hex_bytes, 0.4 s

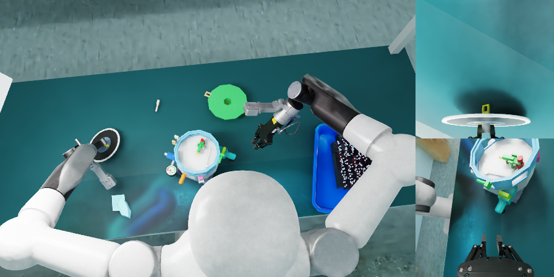R 163 1077 394, -51 77 -37, -15 34 93, 20. L -457 1210 446, -3 85 52, -85 26 -47, 15. Camera 1260, -1 93 36, 100 1 0

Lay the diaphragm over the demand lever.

800800800800800800B4F7797AE702800800800FFF
